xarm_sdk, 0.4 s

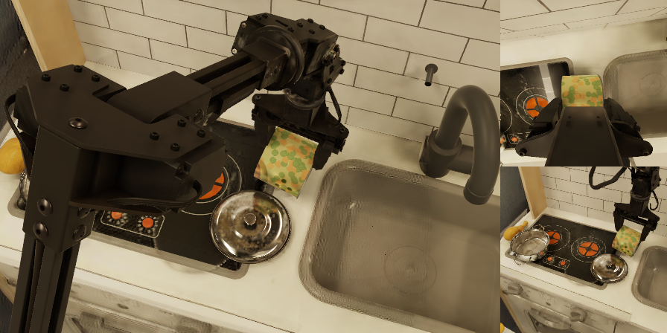R 389 -61 77, 3 4 -100, -5 -100 -4, 55. Camera 18 -160 653, 48 20 -85, 38 -93 0
arm.set_servo_cartesian([389.1, -60.7, 76.5, -177.9, -1.6, -2.8])
arm.set_gripper_position(841)

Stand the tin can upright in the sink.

arm.set_servo_cartesian([386.2, -62.4, 66.2, -176.3, -0.7, -3.0])
arm.set_gripper_position(847)
